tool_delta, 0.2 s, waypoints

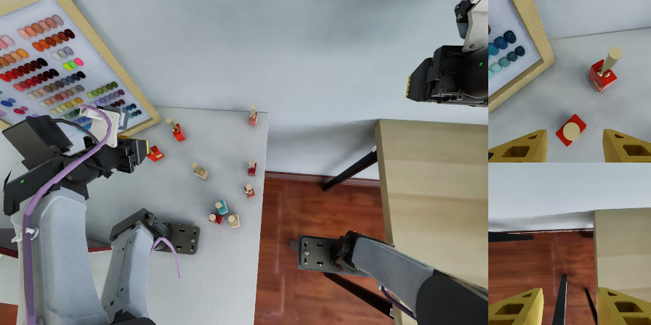R 284 317 223, 7 91 40, 99 -2 -13, 33. L -293 473 216, 17 71 68, 97 -1 -23, 34. Camera 606, -5 95 31, 100 6 0

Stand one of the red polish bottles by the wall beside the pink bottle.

R511492481504510496501 L500500500500500500499
